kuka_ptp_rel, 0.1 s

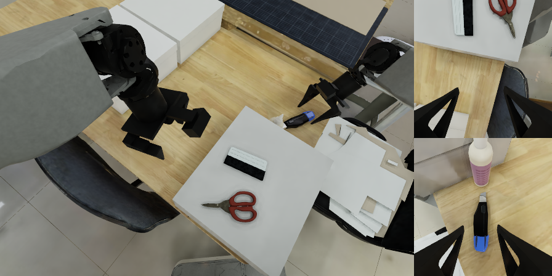R joints -35 -34 45 63 8 12 82, 593 -205 45, -21 54 -81, 93 36 -1, 63. L joints 43 58 -62 -106 -7 12 78, 471 200 170, -15 -26 -95, -87 48 0, 88. Camera 277 169 578, 42 -10 -90, -8 -99 8

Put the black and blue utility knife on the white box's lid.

R: PTP_REL {A1 0.07, A2 0.41, A3 0.19, A4 -0.40, A5 0.31, A6 0.11, A7 -0.47}
L: GRIP(88.3)
